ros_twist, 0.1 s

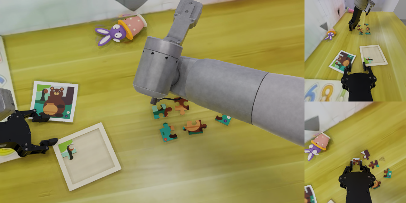R 546 -70 15, 37 -20 -91, -50 -87 -1, 27. L 476 203 20, 17 -81 -57, -98 -20 -1, 46. Camera 120 54 886, 40 -8 -91, -19 -98 0

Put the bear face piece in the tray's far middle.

right_twist: {linear: {x: -0.008, y: -0.010, z: 0.031}, angular: {x: 0.00, y: 0.00, z: 0.00}}
right_gripper: {position: 0.022}
left_twist: {linear: {x: 0.000, y: 0.000, z: 0.000}, angular: {x: 0.00, y: 0.00, z: 0.00}}
left_gripper: {position: 0.045}
